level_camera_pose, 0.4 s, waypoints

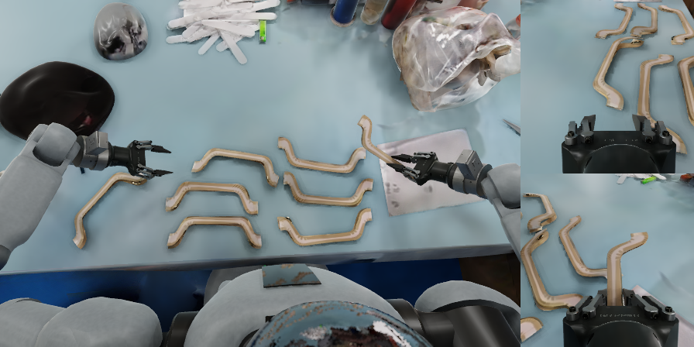R 371 937 280, -56 71 42, 60 0 80, 24. L -259 945 279, 70 71 10, 15 0 -99, 59. Camera 1015, 0 97 25, 100 0 0
R593734320444571542560500580024 L435736320570571510515500401059

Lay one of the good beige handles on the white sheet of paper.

R634736313461571559583500556000 L460737331569571489484500401060
